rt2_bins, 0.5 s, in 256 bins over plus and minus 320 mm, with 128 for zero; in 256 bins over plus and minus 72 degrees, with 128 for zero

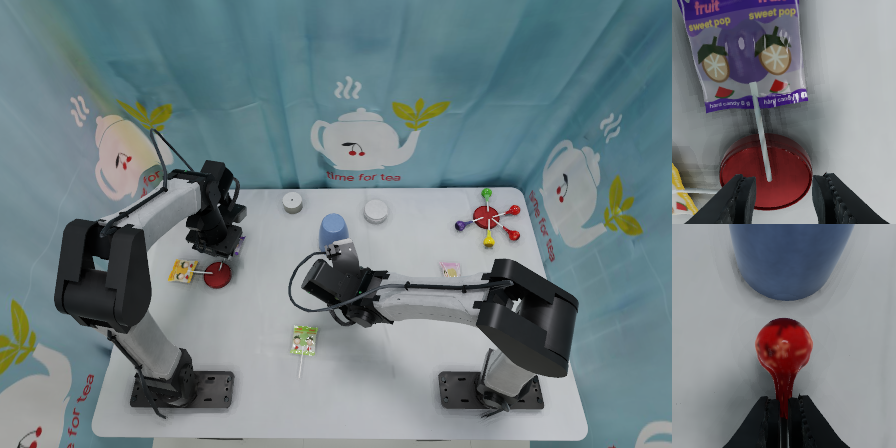R 227 -17 56, 60 11 -79, 24 -97 5, 3. L 285 261 59, -7 2 -100, -31 -95 0, 25. Camera -106 -8 874, 50 1 -87, 0 -100 -1

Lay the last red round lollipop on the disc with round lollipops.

0 147 75 128 127 134 148 255 102 107 128 128 129 50 174
